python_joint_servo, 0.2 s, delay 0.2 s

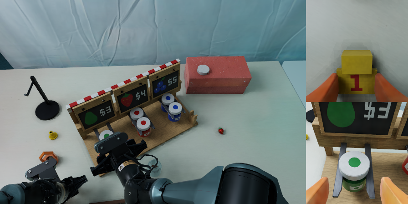R joints 64 111 -51 62 -36 -35, 299 63 112, 77 40 -50, 47 -89 1, 63. L joints -42 92 -21 43 23 -108, 196 221 14, 29 15 -95, 47 -88 0, 43. Camera -13 -46 746, 59 -3 -80, -5 -100 0
right.servo_j([1.120, 1.935, -0.884, 1.079, -0.630, -0.603])
right.gripper.move(0.063)
left.servo_j([-0.726, 1.603, -0.369, 0.752, 0.396, -1.885])
left.gripper.move(0.043)

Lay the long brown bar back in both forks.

right.servo_j([1.066, 1.877, -0.870, 1.026, -0.556, -0.677])
right.gripper.move(0.024)
left.servo_j([-0.718, 1.490, -0.399, 0.571, 0.498, -1.670])
left.gripper.move(0.000)
